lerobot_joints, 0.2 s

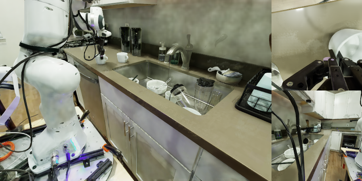R joints 21 20 30 -106 -10 128 66, 427 492 61, 2 10 -99, 18 98 10, 7. Camera -27 -498 352, 55 67 -49, 77 -64 -1
{"j1.pos": 20.6, "j2.pos": 19.6, "j3.pos": 30.3, "j4.pos": -106.0, "j5.pos": -9.6, "j6.pos": 128.2, "j7.pos": 66.1, "grip.pos": 8}

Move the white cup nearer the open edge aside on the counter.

{"j1.pos": 20.6, "j2.pos": 19.4, "j3.pos": 30.4, "j4.pos": -105.1, "j5.pos": -9.4, "j6.pos": 127.1, "j7.pos": 66.1, "grip.pos": 0}
